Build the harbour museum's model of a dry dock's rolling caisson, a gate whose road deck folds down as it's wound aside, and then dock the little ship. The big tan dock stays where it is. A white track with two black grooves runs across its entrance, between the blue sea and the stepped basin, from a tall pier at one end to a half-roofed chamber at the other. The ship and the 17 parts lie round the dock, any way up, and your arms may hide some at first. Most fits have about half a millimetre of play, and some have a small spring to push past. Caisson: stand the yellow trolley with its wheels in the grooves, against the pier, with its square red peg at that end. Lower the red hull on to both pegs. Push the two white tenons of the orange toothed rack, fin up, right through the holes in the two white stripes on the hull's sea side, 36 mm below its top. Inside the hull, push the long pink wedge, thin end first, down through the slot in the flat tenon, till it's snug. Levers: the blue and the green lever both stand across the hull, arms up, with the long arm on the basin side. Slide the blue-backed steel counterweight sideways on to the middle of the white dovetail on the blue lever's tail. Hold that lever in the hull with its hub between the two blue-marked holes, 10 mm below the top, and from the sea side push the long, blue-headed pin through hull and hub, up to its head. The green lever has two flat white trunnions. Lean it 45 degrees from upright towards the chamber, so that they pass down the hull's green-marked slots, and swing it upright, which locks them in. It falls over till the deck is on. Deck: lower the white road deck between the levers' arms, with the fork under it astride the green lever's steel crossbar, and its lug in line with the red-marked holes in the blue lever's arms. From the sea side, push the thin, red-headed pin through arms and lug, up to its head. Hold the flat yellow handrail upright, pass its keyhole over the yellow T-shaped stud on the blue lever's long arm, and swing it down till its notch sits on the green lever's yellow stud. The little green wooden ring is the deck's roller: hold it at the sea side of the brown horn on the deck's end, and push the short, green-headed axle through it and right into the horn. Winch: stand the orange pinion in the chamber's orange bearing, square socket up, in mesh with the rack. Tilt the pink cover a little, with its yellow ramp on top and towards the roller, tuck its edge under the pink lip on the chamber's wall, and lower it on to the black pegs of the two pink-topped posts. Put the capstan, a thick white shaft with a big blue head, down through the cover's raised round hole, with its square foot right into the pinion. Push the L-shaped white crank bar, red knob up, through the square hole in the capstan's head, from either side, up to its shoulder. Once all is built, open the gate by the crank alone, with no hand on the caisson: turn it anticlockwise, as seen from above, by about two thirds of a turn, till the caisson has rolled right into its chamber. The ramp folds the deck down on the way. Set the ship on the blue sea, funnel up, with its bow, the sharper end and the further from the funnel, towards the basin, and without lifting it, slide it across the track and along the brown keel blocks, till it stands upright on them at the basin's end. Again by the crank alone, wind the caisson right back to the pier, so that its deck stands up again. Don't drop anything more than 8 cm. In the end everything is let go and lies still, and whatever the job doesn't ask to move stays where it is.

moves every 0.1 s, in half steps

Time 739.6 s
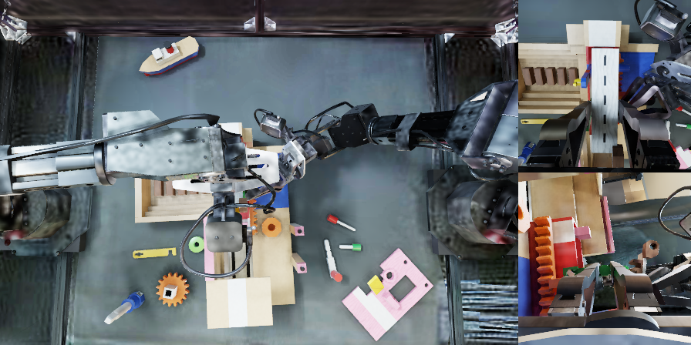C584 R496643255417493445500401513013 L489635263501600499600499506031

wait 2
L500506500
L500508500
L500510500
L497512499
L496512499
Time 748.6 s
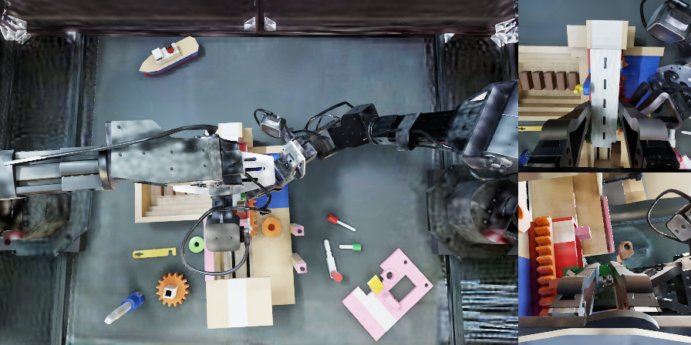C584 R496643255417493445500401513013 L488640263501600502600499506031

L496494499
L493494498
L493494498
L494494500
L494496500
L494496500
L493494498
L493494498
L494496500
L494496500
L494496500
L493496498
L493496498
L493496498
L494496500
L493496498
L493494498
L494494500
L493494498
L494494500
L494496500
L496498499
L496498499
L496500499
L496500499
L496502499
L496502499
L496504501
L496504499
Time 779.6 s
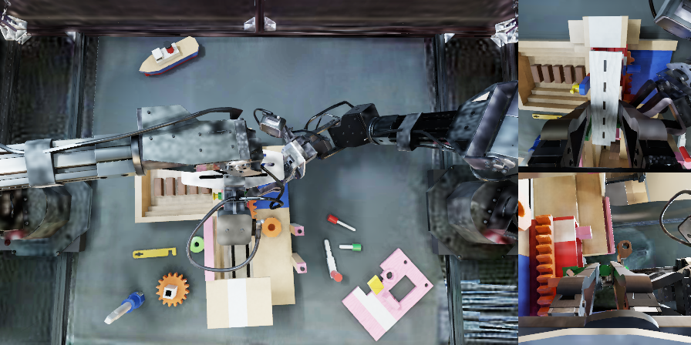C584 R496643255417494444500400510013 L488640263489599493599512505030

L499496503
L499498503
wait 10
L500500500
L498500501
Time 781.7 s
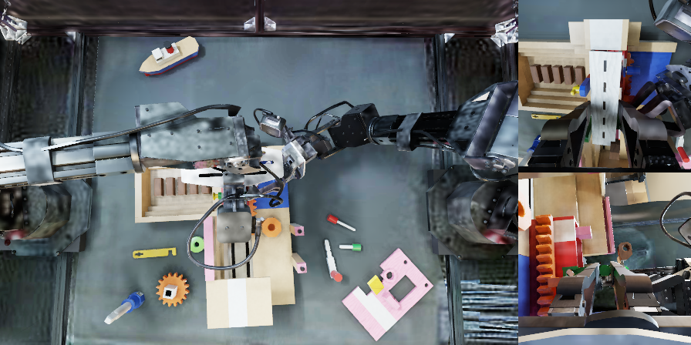C584 R496643255417494444500400510013 L488640263489599492599511505030

L497510499
L497512499497500503490
L497512499
L499514498
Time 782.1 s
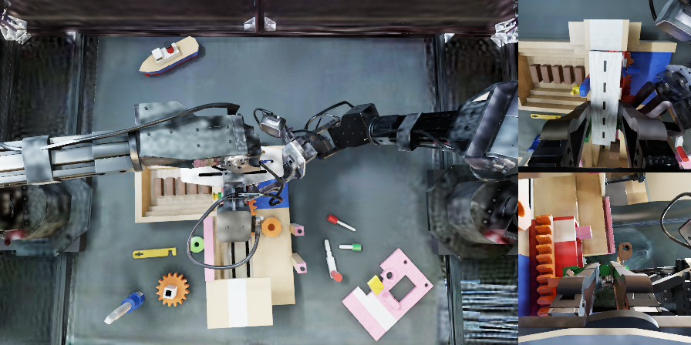C584 R496643255417494444500400510013 L488640263490599492599511506030

L499514498
L499514496
L499514496
L499514496
L499512496
L499514498
L499514496
L499512498
L497514499
L497514499
L499512498
L499512498
L499512498
L497514499
L497514499
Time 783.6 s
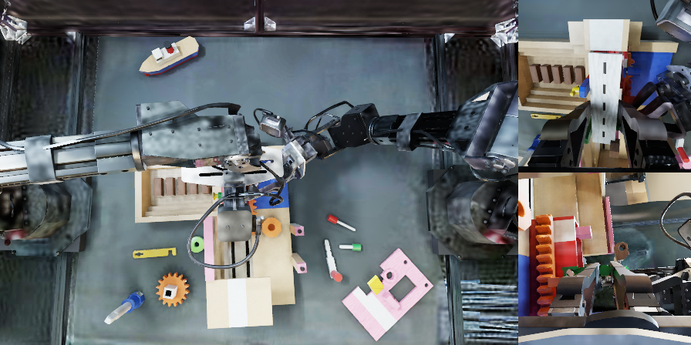C584 R496643255417494444500400510013 L488641263489599491599511506029

L497508499
L497508499
L497508499
L497508499
L497508499
L499508498
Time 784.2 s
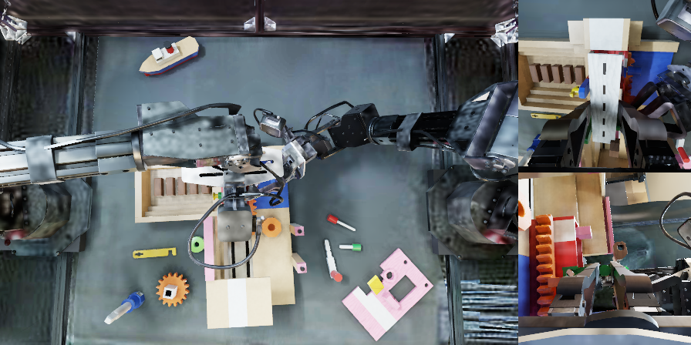C584 R496643255417494444500400510013 L488641263489599491599512506029

L497508499
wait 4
L500504500
hold
L500506500
L502506499498502501490
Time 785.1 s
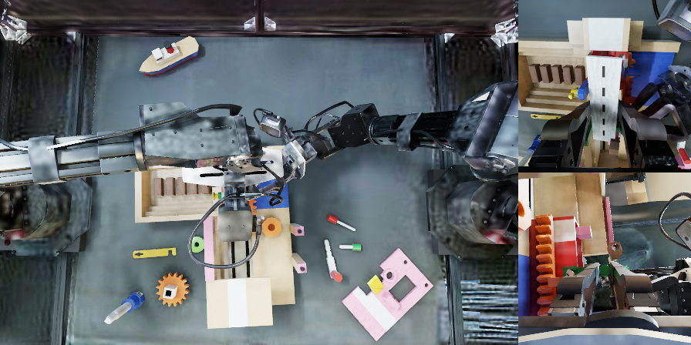C584 R496643255417494444500400510013 L488642263489599491599512505029

L500506500
L500508500
L500508500
L500508500
L502508499
L502508499
L502508499
L500508500
L501508497
L502508499
L502508499
L501508497
L501508497
L501508497
L501508497
L501508497
L501508497
L501508497
L502508499
L500502500503498501490
L498494501506496504490
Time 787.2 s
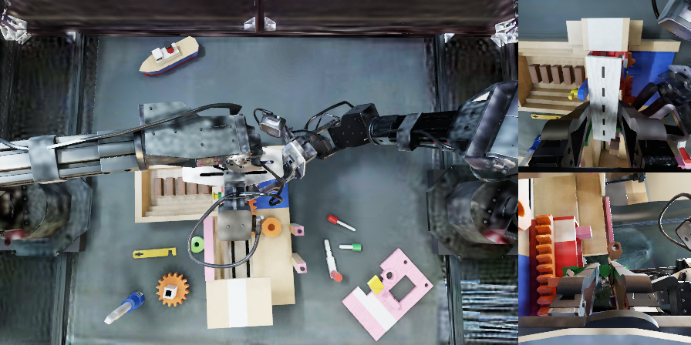C584 R496643255417494444500400510013 L488642263488599491599512505029

L497496499506494504490
L496498501505496503490
L498496501504496501490
L498496501504496501490
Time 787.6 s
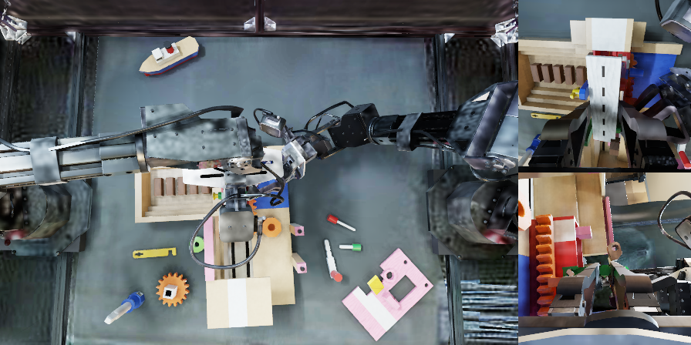C584 R496643255417494444500400510013 L488642263487599492599513507029

L497496499
L497496499
L497496499
L498496501502496499490
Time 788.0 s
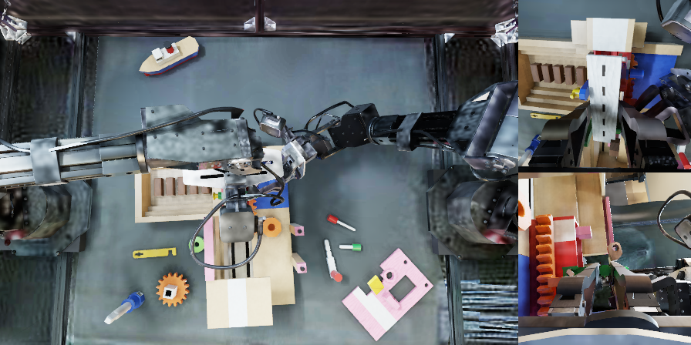C584 R496643255417494444500400510013 L487642263487599492599513508029

L498496501
L499494498
L499494498
L499494498
L499494498
L499494498
L499494496
L499494498
L499494498
L499494498
L499494498
L499494498
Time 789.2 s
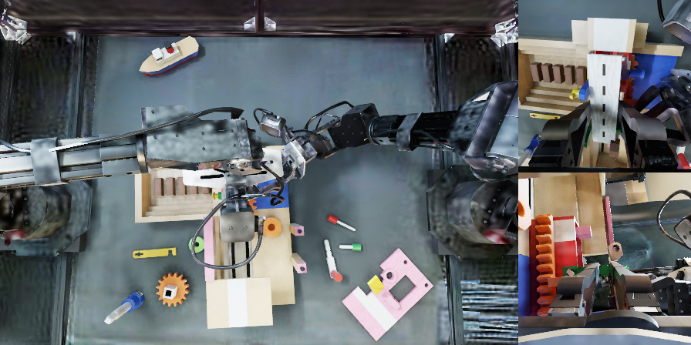C584 R495643255417494444500400510013 L487642263487599492599513509029

L498494501
L498494501
L499496498
L499496498
L499496498
L499498498
hold
L500500500
hold
L500502500
L499504498
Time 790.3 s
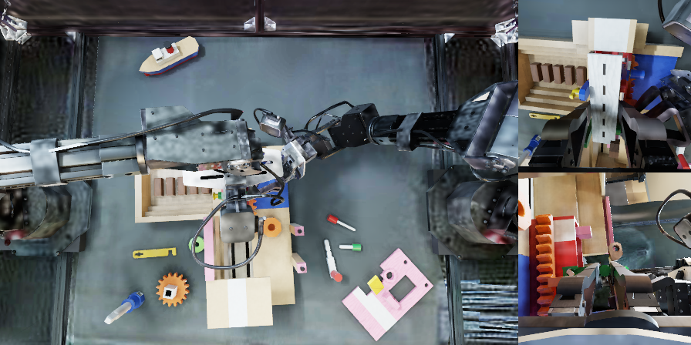C584 R495643255417494444500400510013 L487642263487599493599513510029

L497504499
L499504498
hold
hold
hold
R501500496
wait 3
L500504500500502500490
L500504500497504499490
L500504500497506499490
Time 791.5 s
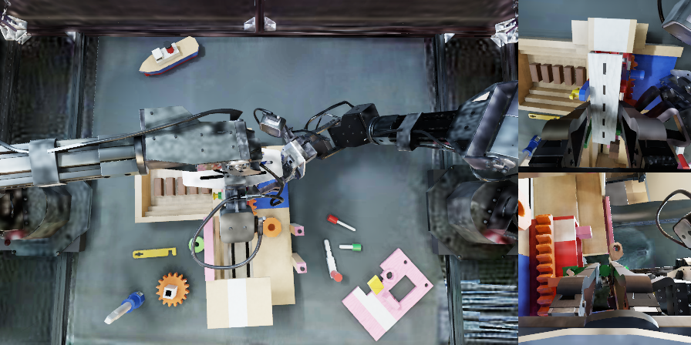C584 R495643255417494444500400509013 L487643263488599493599513509029

L499506498497506497490
L499506498496504499490
L499506498
L499506498496504499490
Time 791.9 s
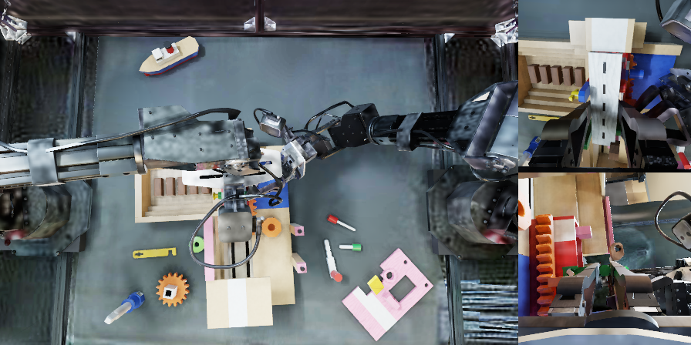C584 R495643255417494444500400509013 L488643263489599492599512508029

R501500496 L501506497496504499490
L499504498
L499504498
R501500496 L499504498
L499504498
L499504498
L499504498
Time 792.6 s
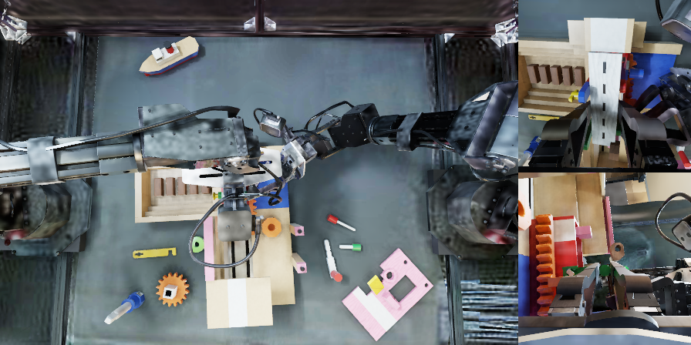C584 R495643255417494444500400509013 L488643263489599491599511507029

L499504498
L499504498
L499504498
L499504498
L499504498
L499504498
L499504498
L499504498
R501500496 L499504498
L499504498
L500502500
R501500496 L500500500500500500490
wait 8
R499500498500500500514
R500500500500500500506
hold
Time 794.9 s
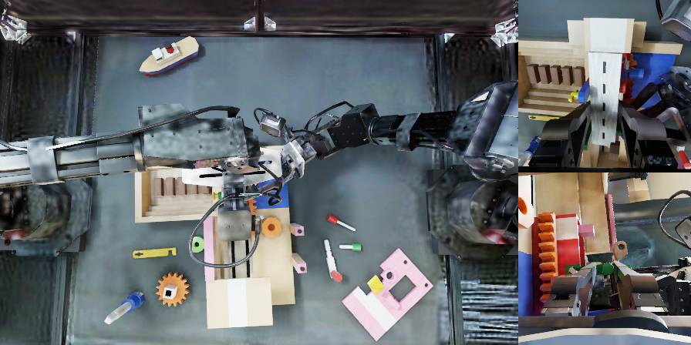C584 R495644256416495445499400509020 L488643263489599491599511507028

R501494497
R503496497
R503496497
R503496497
R503496497
R503496497
R503496497
R503496497
R501496497
R503496497
R501496497
R501496497
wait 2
R504496501
R509496503
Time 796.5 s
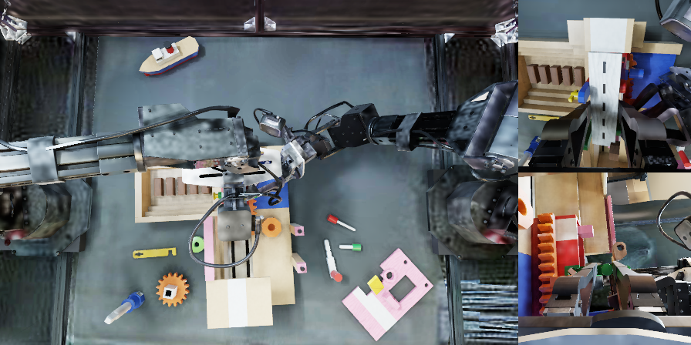C584 R495643255417495444500400509019 L488643263489599491599511507028

R513498506
R516500509
R519500513
R523500513
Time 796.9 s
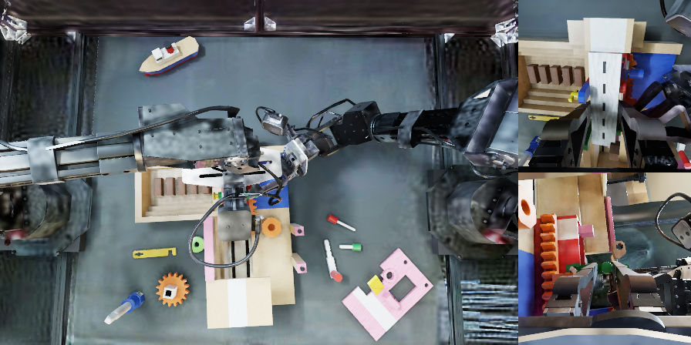C584 R497644256417495444500400510019 L488643263489599491599511507028

R526500514
R524500515
R522500516
R519498513
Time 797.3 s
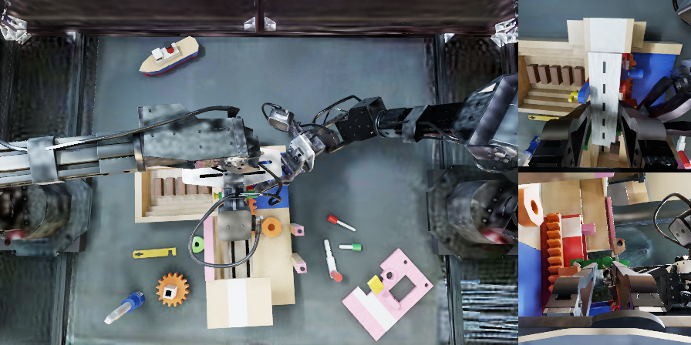C584 R500644258417495444500400510019 L488643263489599491599511507028

R518496509
R518494509
R520494508
R518492509
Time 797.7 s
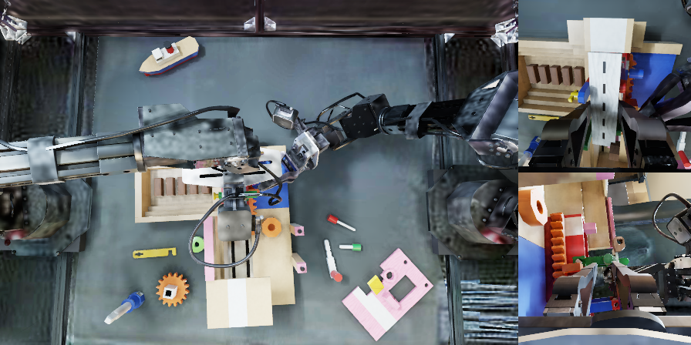C584 R502645260417495444499400510019 L488643263489599491599511507028

R512494504
R507492502
R506494500
R506494500
R506492500
R506492500
R506492500
R504494501
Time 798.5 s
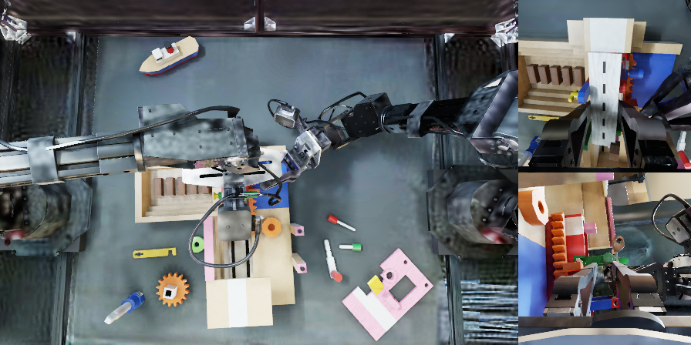C584 R503644260417495444500400510019 L488643263489599491599511507028

R504494501
R505494503
R505494503
R504496501
R503496501
R503496501
R502496499
R503496501
R503496501
R503496501
R503496501
R508482510504506505510
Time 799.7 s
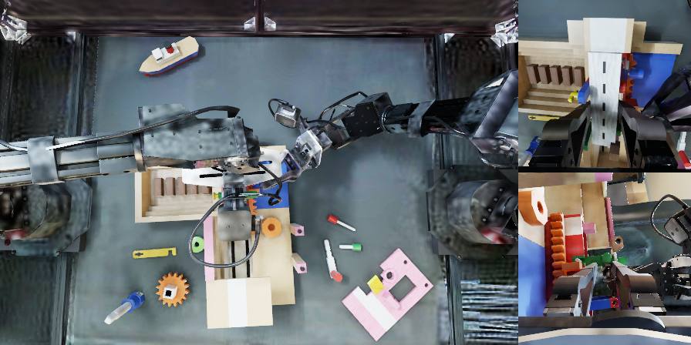C584 R503644260417495444500400509020 L488643263489599491599511507028

R513468519508510510510
R515472539511522509505
R515484552515530506500
R522488560518534502500
